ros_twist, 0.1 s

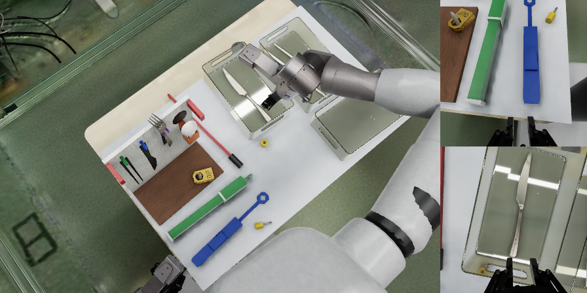R 393 -384 111, 25 1 -97, 14 -99 3, 24. L 207 92 48, 9 -68 -73, -99 -11 -2, 20. Camera 109 34 1206, 23 -20 -95, -64 -77 0

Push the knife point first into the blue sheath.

right_twist: {linear: {x: -0.009, y: 0.021, z: -0.117}, angular: {x: 0.12, y: 0.13, z: -0.55}}
right_gripper: {position: 0.025}
left_twist: {linear: {x: -0.054, y: -0.023, z: -0.006}, angular: {x: 0.06, y: 0.06, z: -0.18}}
left_gripper: {position: 0.020}
